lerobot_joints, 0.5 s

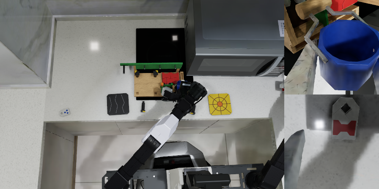R joints -28 152 -136 60 5 -21, 461 -549 48, 27 -3 -96, -10 -99 0, 76. L joints -43 142 -114 26 25 -117, 464 12 97, 70 -2 -72, 70 -16 69, 50. Camera 59 219 1336, 28 -1 -96, -3 -100 0
{"right_j1.pos": -27.7, "right_j2.pos": 151.8, "right_j3.pos": -135.9, "right_j4.pos": 60.5, "right_j5.pos": 4.9, "right_j6.pos": -21.1, "right_grip.pos": 75, "left_j1.pos": -43.3, "left_j2.pos": 141.7, "left_j3.pos": -113.6, "left_j4.pos": 25.9, "left_j5.pos": 24.7, "left_j6.pos": -116.9, "left_grip.pos": 49}

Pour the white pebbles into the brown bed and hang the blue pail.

{"right_j1.pos": -27.7, "right_j2.pos": 151.8, "right_j3.pos": -135.9, "right_j4.pos": 60.5, "right_j5.pos": 4.9, "right_j6.pos": -21.1, "right_grip.pos": 76, "left_j1.pos": -47.3, "left_j2.pos": 136.8, "left_j3.pos": -101.4, "left_j4.pos": 15.2, "left_j5.pos": 42.1, "left_j6.pos": -81.2, "left_grip.pos": 7}
